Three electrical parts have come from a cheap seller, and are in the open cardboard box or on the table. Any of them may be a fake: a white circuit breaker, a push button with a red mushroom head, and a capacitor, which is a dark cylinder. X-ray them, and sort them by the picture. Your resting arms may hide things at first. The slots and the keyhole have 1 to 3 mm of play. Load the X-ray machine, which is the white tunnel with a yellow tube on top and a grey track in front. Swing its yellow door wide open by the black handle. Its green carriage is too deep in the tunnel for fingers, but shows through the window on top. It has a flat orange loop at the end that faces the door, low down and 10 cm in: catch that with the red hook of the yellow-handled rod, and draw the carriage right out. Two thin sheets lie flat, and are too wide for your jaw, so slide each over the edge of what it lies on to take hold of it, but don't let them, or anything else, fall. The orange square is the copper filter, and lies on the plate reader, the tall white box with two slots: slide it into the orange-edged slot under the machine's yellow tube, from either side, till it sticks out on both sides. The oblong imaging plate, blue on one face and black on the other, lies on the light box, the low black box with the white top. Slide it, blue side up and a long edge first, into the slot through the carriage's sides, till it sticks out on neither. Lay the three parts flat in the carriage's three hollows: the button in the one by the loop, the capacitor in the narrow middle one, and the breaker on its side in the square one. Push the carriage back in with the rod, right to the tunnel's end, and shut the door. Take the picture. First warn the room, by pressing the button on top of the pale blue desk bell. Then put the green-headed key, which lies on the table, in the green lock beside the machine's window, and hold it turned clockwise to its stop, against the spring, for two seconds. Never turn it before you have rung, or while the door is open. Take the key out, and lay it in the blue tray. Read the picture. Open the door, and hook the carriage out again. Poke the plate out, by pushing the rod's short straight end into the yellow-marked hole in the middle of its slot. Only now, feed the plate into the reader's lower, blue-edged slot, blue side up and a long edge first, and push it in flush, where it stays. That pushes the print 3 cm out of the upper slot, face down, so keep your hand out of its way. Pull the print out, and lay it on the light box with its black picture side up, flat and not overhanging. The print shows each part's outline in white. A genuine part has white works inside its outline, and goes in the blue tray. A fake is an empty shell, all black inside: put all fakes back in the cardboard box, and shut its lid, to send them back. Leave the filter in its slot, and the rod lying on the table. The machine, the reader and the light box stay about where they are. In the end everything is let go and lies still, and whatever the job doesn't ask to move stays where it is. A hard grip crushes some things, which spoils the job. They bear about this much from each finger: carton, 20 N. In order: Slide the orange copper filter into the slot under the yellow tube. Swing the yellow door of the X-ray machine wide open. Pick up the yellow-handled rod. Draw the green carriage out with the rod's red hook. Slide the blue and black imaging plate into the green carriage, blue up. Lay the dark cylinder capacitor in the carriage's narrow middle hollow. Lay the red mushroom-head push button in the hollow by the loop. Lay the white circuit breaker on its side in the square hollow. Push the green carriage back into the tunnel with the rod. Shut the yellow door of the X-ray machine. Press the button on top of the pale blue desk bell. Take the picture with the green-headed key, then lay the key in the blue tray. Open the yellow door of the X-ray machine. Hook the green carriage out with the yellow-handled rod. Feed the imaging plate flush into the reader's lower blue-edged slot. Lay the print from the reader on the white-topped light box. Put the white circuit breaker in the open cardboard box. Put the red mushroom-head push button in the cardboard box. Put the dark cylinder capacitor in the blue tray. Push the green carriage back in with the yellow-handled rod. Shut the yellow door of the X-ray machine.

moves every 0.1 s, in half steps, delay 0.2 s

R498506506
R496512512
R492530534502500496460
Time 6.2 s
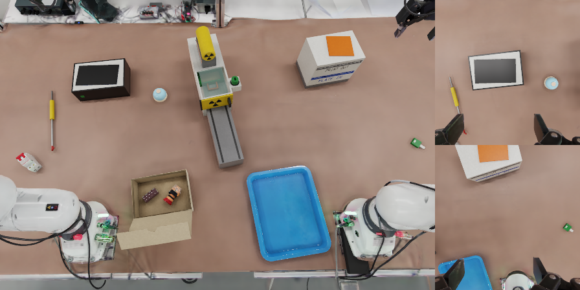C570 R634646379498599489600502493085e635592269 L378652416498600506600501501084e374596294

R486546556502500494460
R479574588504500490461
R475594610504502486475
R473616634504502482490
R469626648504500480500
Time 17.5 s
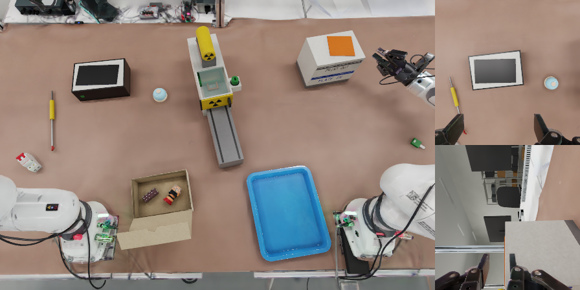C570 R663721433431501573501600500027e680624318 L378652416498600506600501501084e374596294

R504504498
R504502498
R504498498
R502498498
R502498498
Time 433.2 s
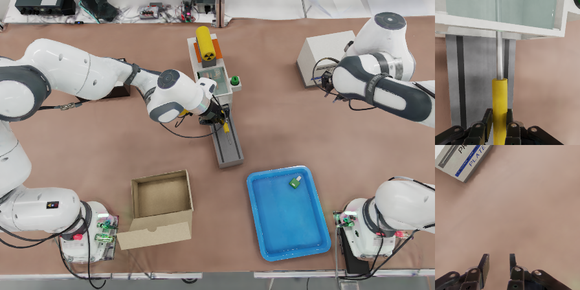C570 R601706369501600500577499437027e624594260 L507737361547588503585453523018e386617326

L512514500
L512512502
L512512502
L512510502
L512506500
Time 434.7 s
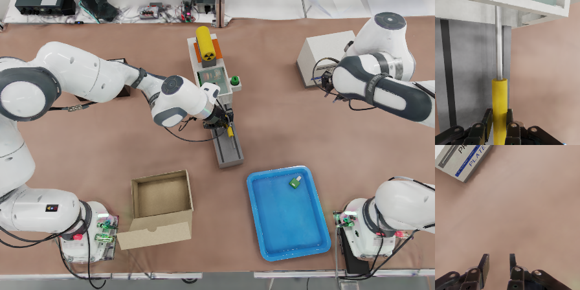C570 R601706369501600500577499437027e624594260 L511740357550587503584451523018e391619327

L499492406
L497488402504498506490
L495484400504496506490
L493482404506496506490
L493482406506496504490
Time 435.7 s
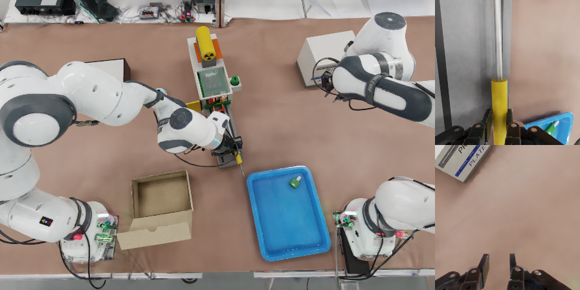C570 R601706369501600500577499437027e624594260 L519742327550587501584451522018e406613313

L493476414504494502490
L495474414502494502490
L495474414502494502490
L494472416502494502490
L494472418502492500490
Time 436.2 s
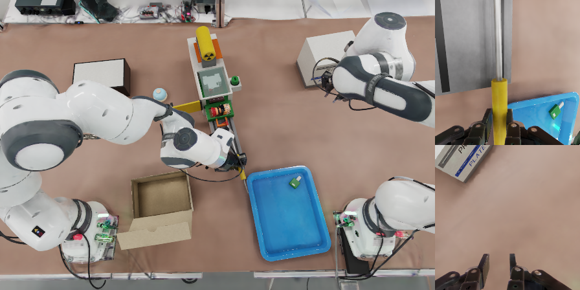C570 R601706369501600500577499437027e624594260 L522743312549587502585452521018e413610301

L494472418502492500490
L494470418500492500490
L494470416500492500490
L494468418500492500490
L492470422500492498490
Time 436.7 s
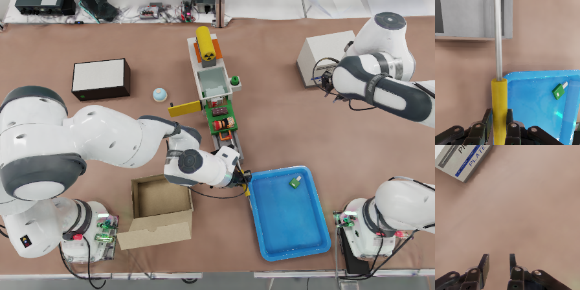C570 R601706369501600500577499437027e624594260 L526743296549587502585452521018e418609289

L492470426498492498490
L490470430498492498490
L488470444498492500490
L486470456498492500490
L484470466498492500490
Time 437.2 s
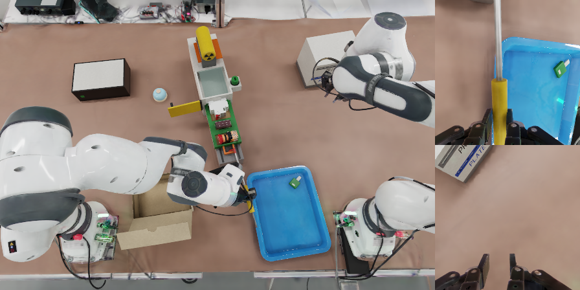C570 R601706369501600500577499437027e624594260 L529743282549587503585451520018e421608278

L484472474498492500490
L482472482498492500490
L482472486496492500490
L482472488496492500490
L482472488496492500490
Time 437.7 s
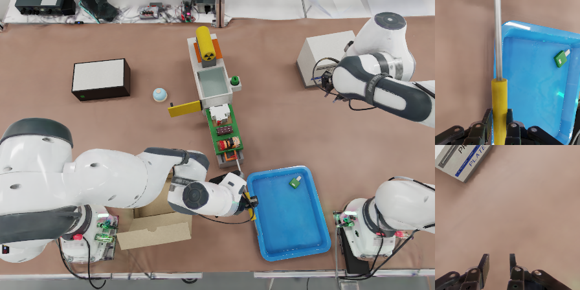C570 R601706369501600500577499437027e624594260 L529742278549587504585451519018e422608273

L482472488496492500490
L482474488496492500490
L482474488496492500490
L482474488496492500490
L480476488496494500490
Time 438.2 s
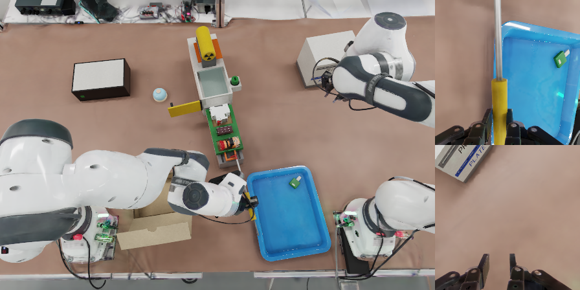C570 R601706369501600500577499437027e624594260 L530742278549587504585451520018e421608272

L480480490
L482490502
L488498516
L496504520
L502506518
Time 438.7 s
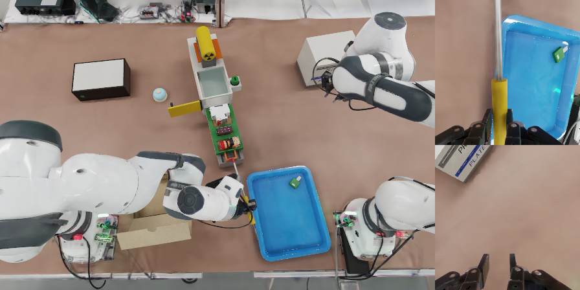C570 R601706369501600500577499437027e624594260 L527738274550587503584451524018e418605271

L506506516
L506506510
L508506504
L508504498
L508504496
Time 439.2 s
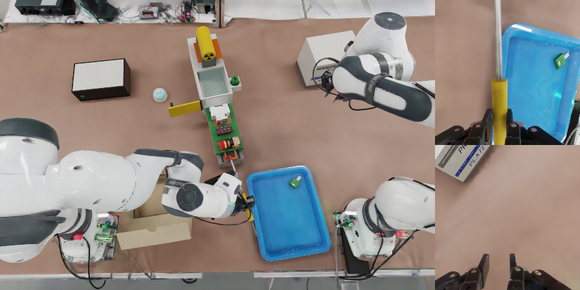C570 R601706369501600500577499437027e624594260 L526738277549587504584452525018e417605272

L508504496
L508504498
L508504500
L506506502
L506506500
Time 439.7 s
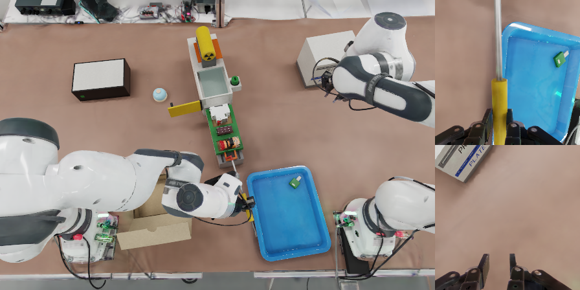C570 R601706369501600500577499437027e624594260 L526738276549587504584451523018e417605272

L504506500
hold
hold
hold
hold
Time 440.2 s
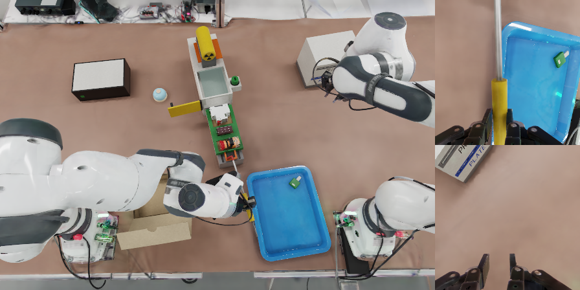C570 R601706369501600500577499437027e624594260 L527739277549587504584452523018e418605272

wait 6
L498492498
L498486500
L498470500
L498456500
L492434506498498502490
L482420514498494504490
L460416536494484506490
L438418556490474508490
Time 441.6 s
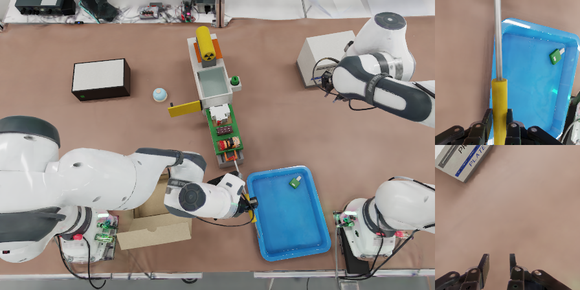C570 R601706369501600500577499437027e624594260 L529734276550587502584451524018e415604274

L400444581480456514490
L365468599474444518490
L337492619468430522490
L323506629466422524490
L317512633466416524490
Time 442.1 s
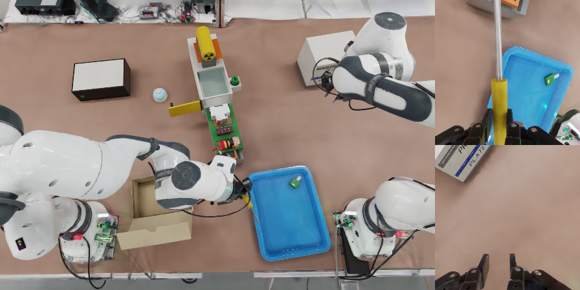C570 R601706369501600500577499437027e624594260 L517725291543590503576462552018e401598276

L319514633466412524490
L323518631468406524490
L325520631470400524490
L333526631472400524490
L337530629476400524490
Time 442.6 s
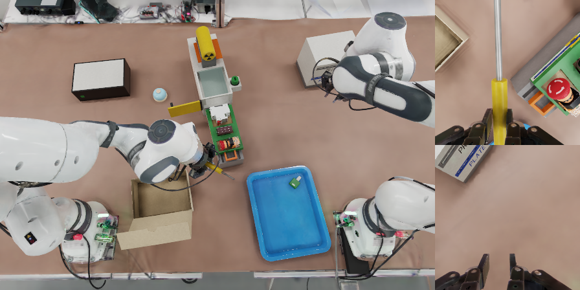C570 R601706369501600500577499437027e624594260 L487730319526596503540486591018e390594276

L361542621482410522490
L385552609484420520490
L434564580488442514490
L474574556490460510490
L508566532492476506490
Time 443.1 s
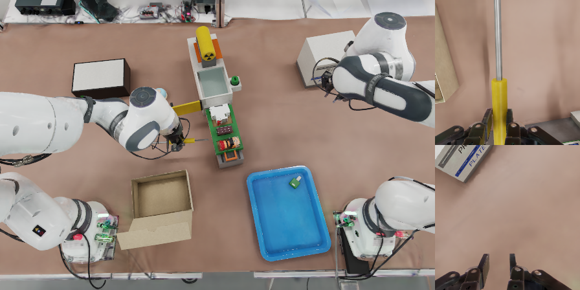C570 R601706369501600500577499437027e624594260 L461737343513599504489498599018e389595282

L526556518494486504490
L524538510496490502490
L516522506498492500490
L508510504500494500490
L504504502
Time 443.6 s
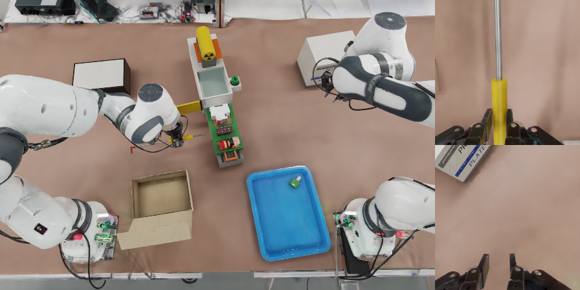C570 R601706369501600500577499437027e624594260 L462746347509600501480501598018e393598291

hold
hold
hold
hold
hold
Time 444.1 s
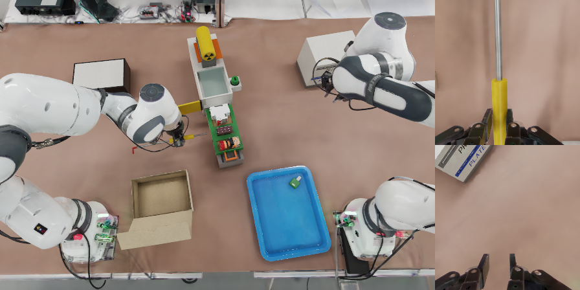C570 R601706369501600500577499437027e624594260 L462746348509600501479501598018e394598292

hold
hold
hold
hold
hold
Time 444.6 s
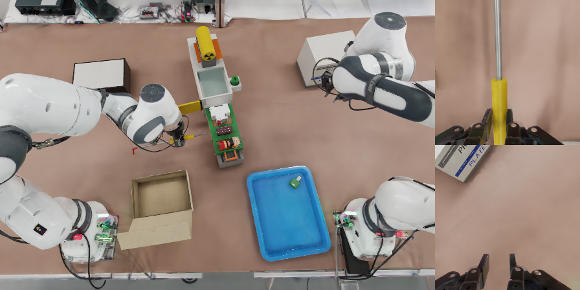C570 R601706369501600500577499437027e624594260 L463746347509600501478501598018e394598292

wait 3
L502500502
L506500502
L510502504
L512502504
L514504504502498500490
L516504504
L516504502
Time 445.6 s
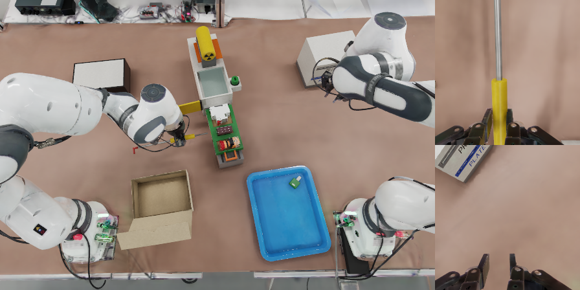C570 R601706369501600500577499437027e624594260 L464746348509600502478500598018e395599292

L516502502
L514502504
L514500504
L512500504
L512500504
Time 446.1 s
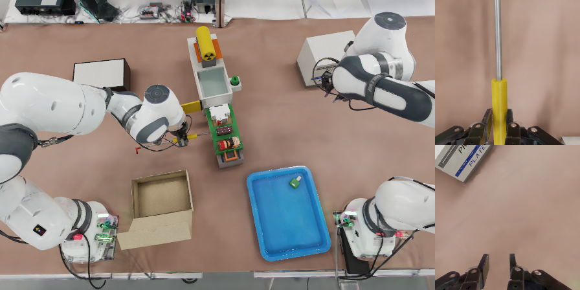C570 R601706369501600500577499437027e624594260 L466747348509600503478500597018e396599293

L510502502
L510502502
L508502502
L504500500e510502496
Le510502494
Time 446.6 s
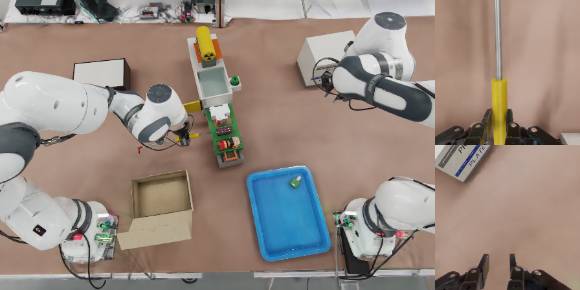C570 R601706369501600500577499437027e624594260 L468747349510599503478499597018e397600294

hold
L502500496
L500500494
L500500496
hold
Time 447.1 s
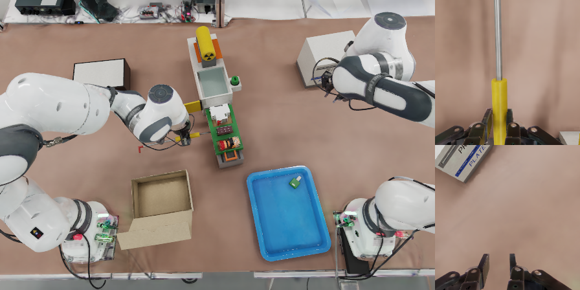C570 R601706369501600500577499437027e624594260 L468747349509600504477499597018e398600293

hold
hold
hold
hold
hold
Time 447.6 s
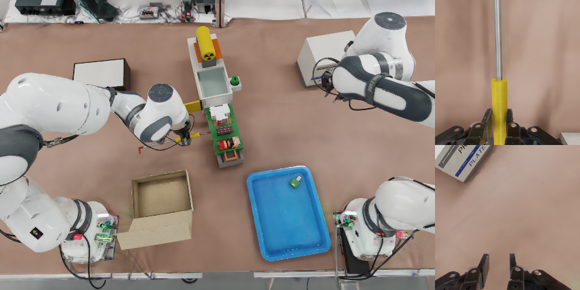C570 R601706369501600500577499437027e624594260 L468747349509600502477500597018e398600293

L500502500
L502502500
L506500500
L510500500
L514500502
L520500504
L524500506
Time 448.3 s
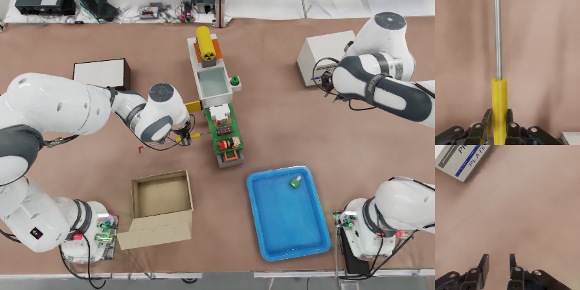C570 R601706369501600500577499437027e624594260 L469746349509600502478500598018e398600294

L528500508
L530500508
L530500510
L528500508
L528500508e522508500
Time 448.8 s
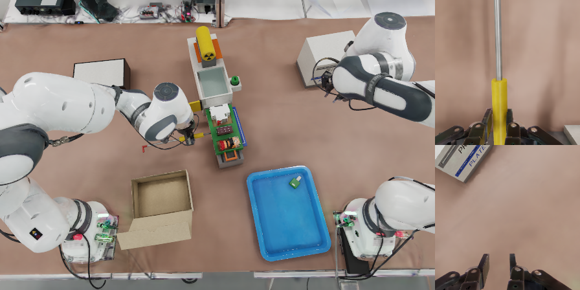C570 R601706369501600500577499437027e624594260 L473747350509600502479500598018e400601294

L522500506e520506496
L518500504
L512500502
L506500504
L504500502
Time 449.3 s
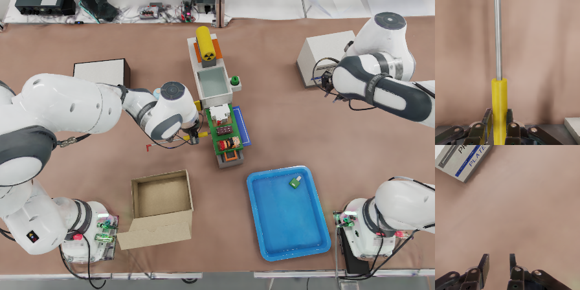C570 R601706369501600500577499437027e624594260 L477747350509600502479500598018e403602295

hold
hold
hold
hold
hold
hold
